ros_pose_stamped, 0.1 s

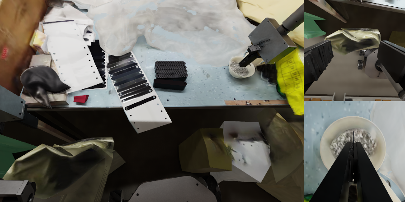R 561 -335 63, -1 21 -98, 100 6 0, 1. L 350 454 152, 3 -1 -100, 4 -100 1, 72. Camera 189 152 555, 43 -12 -90, -14 -99 7
right_pose: {position: {x: 0.5610, y: -0.3350, z: 0.0632}, orientation: {x: -0.680, y: -0.726, z: -0.073, w: 0.076}}
right_gripper: {position: 0.0010}
left_pose: {position: {x: 0.3502, y: 0.4538, z: 0.1516}, orientation: {x: 1.000, y: 0.022, z: 0.017, w: 0.004}}
left_gripper: {position: 0.0718}

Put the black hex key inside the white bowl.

right_pose: {position: {x: 0.5621, y: -0.3307, z: 0.0465}, orientation: {x: -0.680, y: -0.726, z: -0.074, w: 0.075}}
right_gripper: {position: 0.0000}
left_pose: {position: {x: 0.3502, y: 0.4537, z: 0.1516}, orientation: {x: 1.000, y: 0.022, z: 0.017, w: 0.004}}
